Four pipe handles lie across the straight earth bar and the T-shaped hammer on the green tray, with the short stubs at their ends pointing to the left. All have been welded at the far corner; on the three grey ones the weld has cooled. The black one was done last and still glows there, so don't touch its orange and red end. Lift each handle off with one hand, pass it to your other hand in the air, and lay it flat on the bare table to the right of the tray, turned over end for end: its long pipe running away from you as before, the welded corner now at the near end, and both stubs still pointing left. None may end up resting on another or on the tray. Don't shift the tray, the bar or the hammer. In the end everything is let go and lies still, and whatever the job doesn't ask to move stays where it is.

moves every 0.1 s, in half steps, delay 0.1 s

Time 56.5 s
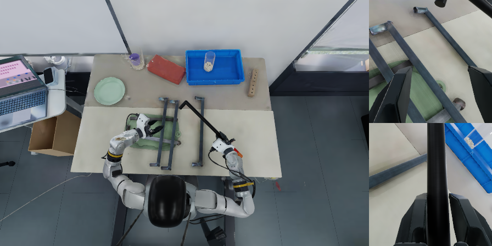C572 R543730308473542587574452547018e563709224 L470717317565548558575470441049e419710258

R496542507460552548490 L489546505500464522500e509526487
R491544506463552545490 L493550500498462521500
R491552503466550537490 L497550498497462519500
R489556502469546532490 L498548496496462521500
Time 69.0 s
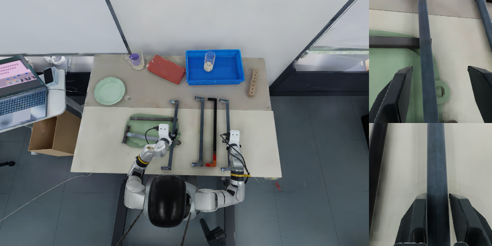C572 R562754310502572569600503494019e558718234 L485734315523561576597479487049e441727257

R509516504 L503520495498490506500
R504506505 L503514495498496503500
R503502502 L503512495
L502510494
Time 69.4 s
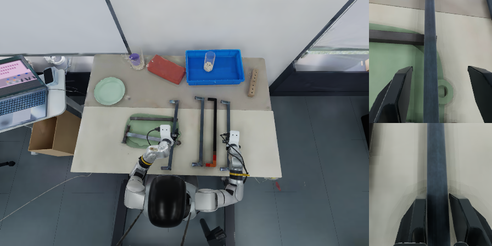C572 R563757310504573569600503491019e557719235 L485736316517562577598481493049e443728257

L503508495
L503508495
L503508495
L503506495
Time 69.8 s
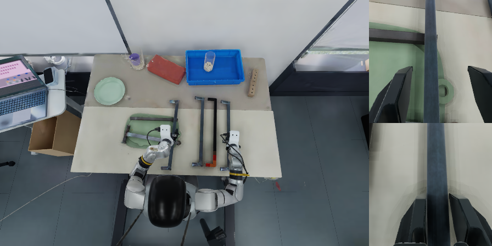C572 R563757310504573569600502492019e557719235 L485736315517562576598481493049e443728257

L502504497
hold
hold
hold
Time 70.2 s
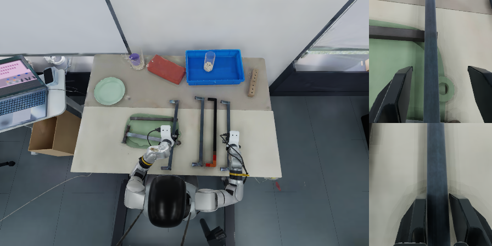C572 R563757310504572569600502492019e557719235 L486737315517562576598482493049e443728256

hold
R500498500500500500527 L502522494489502502500
R502498501500500500527 L504544486479504503500
R501502498497500501521 L504568483469506503500
R499506494 L504576483468508500500
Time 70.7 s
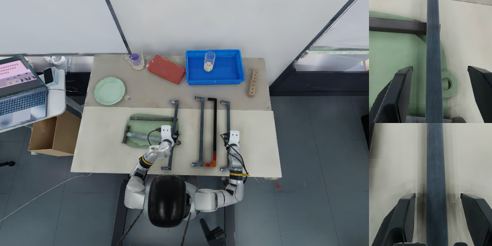C572 R563756311504571570600501493044e557719235 L486743314516569570598483494049e444728256

R499500494499498502500 L503562488478506500500
R496490495503494499500 L503544492488504499500
R491470496515484496500 L502522497497502501460
R485454497523476491500 L500510500500500500460
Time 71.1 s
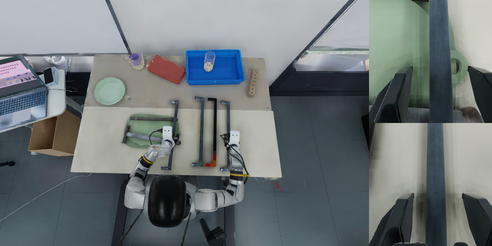C572 R563755309502570571600501496044e558718232 L487751312519576563598482492035e444728255

R477438499536466483500 L500502500500500500464
R469424503544460477500 L500500500500500500482
R459420504549456473511 L500500500500500500482
R455418503553454468511 L500500500500500500482
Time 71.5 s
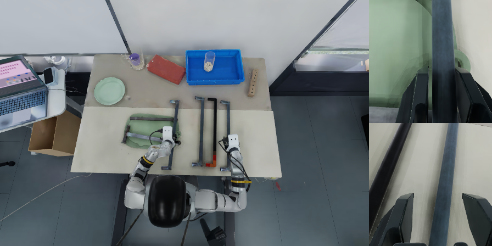C572 R558745308492554584598488517048e559716225 L487751312519576563598482493019e443728255

R450424500553456464506 L493484500500502500490
R446428498554456462500 L486466503501504498490
R443432495553456461500 L490436508504514493490
R441438492554458459500 L501408513510520485490
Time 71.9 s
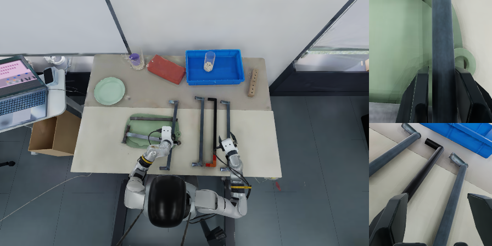C572 R551734308479532593587463532054e559716220 L484750312518577562598484491019e442728256

R441446487552460458500 L521408509514532476490
R438450485552460458500 L532422502513538470490
R438450485553460456500 L540432498512546465490
R439452483553462456500 L543432493511548459490
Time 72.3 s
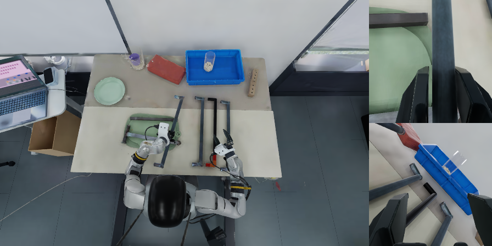C572 R540722307459506591561428532054e558717221 L487737312541568560591472469019e437723260

R442458483552462458500 L537432488508550455490
R443460481552462458500 L536430486505552453490
R447464482554464459500 L529424486502550453490
R451468479552464458500 L524420485498550453490e491470528
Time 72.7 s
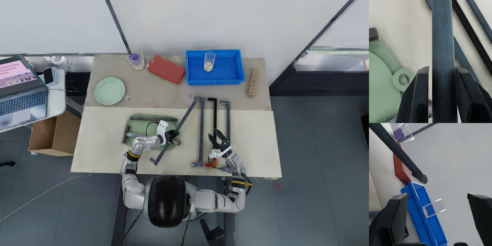C572 R530714305438491578532407515054e558718228 L493728309573553542567452444019e433719263

R456470483554466459500 L523418480492550454490
R459476482552466458500 L519420479488548456490
R463480483554466459500 L514426478485548458490
R465484484553466461500 L513430477481550461490
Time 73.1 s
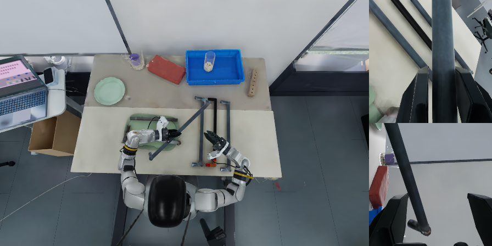C572 R524707304422485561509401488054e558718237 L496718305591538517539437433019e432714267

R471488486549468463500 L511438476477548466490
R476492489545470465500 L510440478475548466490
R484498492537478470500e509470526 L507446478474542471490
R486498496529482474500e523462506 L504448483478536476490
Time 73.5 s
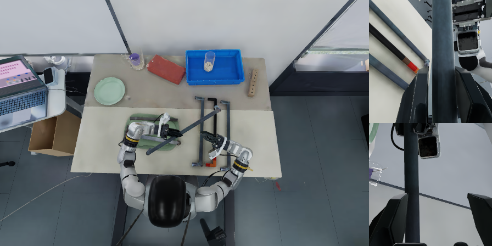C572 R519702302409487539494410456054e555716249 L498709300597520484506423437019e434706274

R486498496521486483500 L502454489483524482490
R485498497514486493500 L502460494488516485490
R491498499508492498500 L501468498496508488490
R496498499e507490497 L500472500499504490490
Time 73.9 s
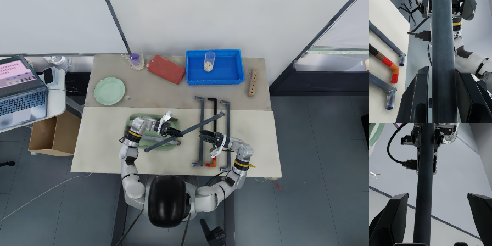C572 R517702302405493531488417445054e558711249 L498705298595511469493416446019e437701277

R496498499e505494496 L502472501502502489490
R497494498 L501470503504500491490
R494496498 L501472503504500491490
R498496499 L501472503504500491490
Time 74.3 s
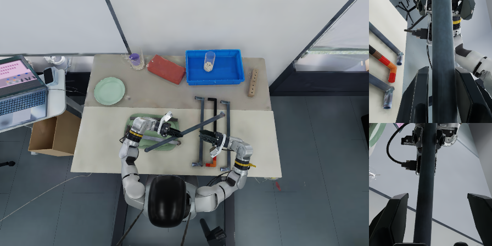C572 R517702302405494530488418444054e559710249 L498705298594511469492416447019e438700277

L501474503503500492490
L500480500502500494490
L500488500
hold
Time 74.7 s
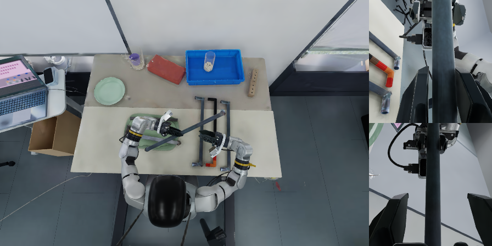C572 R517702302405492529489418444054e559710249 L498702299595508469489417446019e438700278

hold
hold
R477498509
R456496516
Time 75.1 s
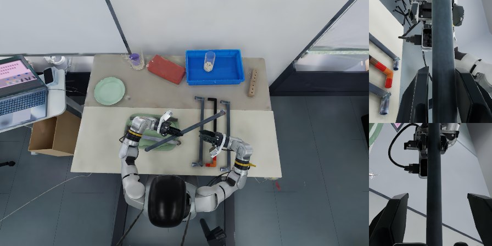C572 R516702302405493530489418444054e558711250 L498702299595508469489417446019e438700278

R433492520
R429492520e478508526
R444494515e489500517
R459496511
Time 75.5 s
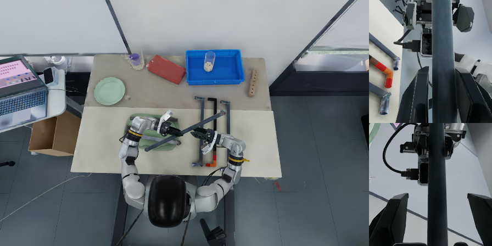C572 R506701306405492530489418444054e554713254 L498702299595508469489417446019e438700278

R477496506500498500460
R487496501502498501460
R494498498500500500460
R496500499500500500479
